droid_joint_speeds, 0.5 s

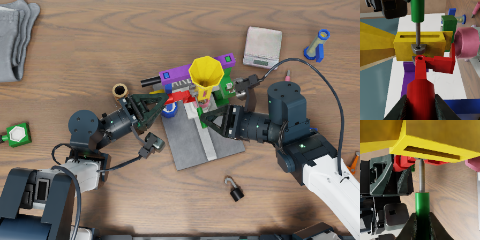R joints 21 72 39 -2 -45 46, 273 -21 207, 30 86 -40, 17 -46 -87, 11. L joints -9 91 20 73 52 90, 319 74 203, 50 -86 2, 4 0 -100, 21. Camera 22 38 925, 33 0 -95, 0 -100 0

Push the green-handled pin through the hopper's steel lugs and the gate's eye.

[0.00, 0.00, 0.00, 0.00, 0.00, 0.00, 1.00, -0.01, -0.01, 0.00, -0.03, -0.02, 0.00, 1.00]
